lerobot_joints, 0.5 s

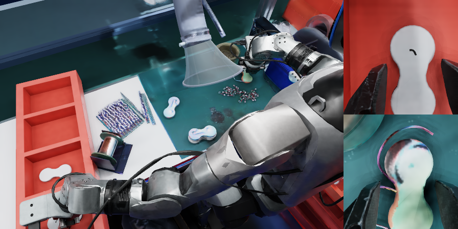R joints -39 -18 11 26 85 47 -68, 331 -163 12, 30 -17 -94, -47 -88 1, 43. L joints -11 49 60 39 -50 57 37, 115 524 28, 6 51 -86, 99 -11 0, 40. Camera -83 324 642, 49 -23 -84, -43 -91 0
{"right_j1.pos": -38.7, "right_j2.pos": -17.6, "right_j3.pos": 10.7, "right_j4.pos": 25.6, "right_j5.pos": 84.5, "right_j6.pos": 46.7, "right_j7.pos": -67.9, "right_grip.pos": 52, "left_j1.pos": -10.7, "left_j2.pos": 48.5, "left_j3.pos": 59.6, "left_j4.pos": 38.7, "left_j5.pos": -49.9, "left_j6.pos": 57.3, "left_j7.pos": 36.7, "left_grip.pos": 49}

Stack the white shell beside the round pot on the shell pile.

{"right_j1.pos": -38.4, "right_j2.pos": -17.5, "right_j3.pos": 10.7, "right_j4.pos": 25.3, "right_j5.pos": 84.6, "right_j6.pos": 46.7, "right_j7.pos": -68.4, "right_grip.pos": 54, "left_j1.pos": -10.9, "left_j2.pos": 47.6, "left_j3.pos": 59.6, "left_j4.pos": 38.6, "left_j5.pos": -49.2, "left_j6.pos": 56.7, "left_j7.pos": 36.7, "left_grip.pos": 50}
